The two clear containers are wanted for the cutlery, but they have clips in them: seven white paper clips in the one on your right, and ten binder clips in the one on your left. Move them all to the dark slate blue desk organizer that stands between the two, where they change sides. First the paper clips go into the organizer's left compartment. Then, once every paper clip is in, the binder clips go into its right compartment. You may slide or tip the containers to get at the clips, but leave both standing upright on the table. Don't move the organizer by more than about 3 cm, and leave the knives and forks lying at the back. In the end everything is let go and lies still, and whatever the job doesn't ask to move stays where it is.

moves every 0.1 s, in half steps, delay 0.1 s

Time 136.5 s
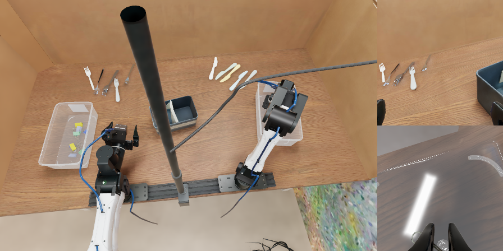C563 R600745399518587545592501462014 L427701352505513599598519493093

R487504453477498507500
R489504456479498507500
R490504458479498507500
R496486475488498504500
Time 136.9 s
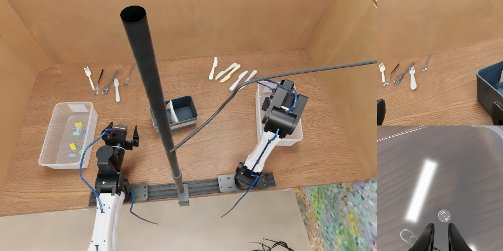C563 R597745393514592535592501461014 L427701352505513599598519493093

R503468489496498500500
R504456495485498506518
R508442503473498509518
R519438524473498509526
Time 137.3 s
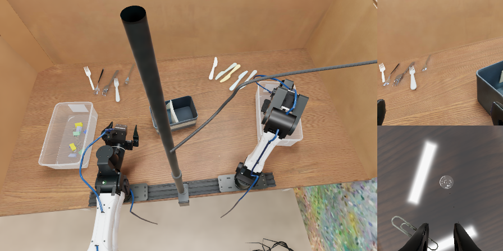C563 R594744386507598520592502461028 L427701352505513599598519493093

R527444540476498506518
R523458536482496505516
R519466533487496502509
R517470529499496498505
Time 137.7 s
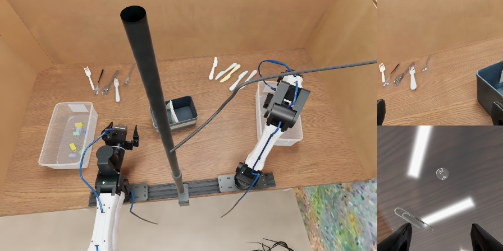C563 R595739386498600499592501461055 L427701352505513599598519493093

R516472530507496496500
R514474527509498495500
R513476525509498495500
R510478524509498495500
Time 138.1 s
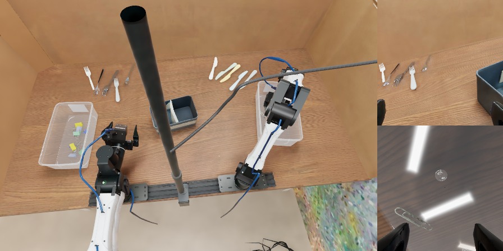C563 R596738387498600496592500461058 L427701352505513599598519493093

R510476524509498495500
R508480520509498495500
R506486512505498497500
R503490505
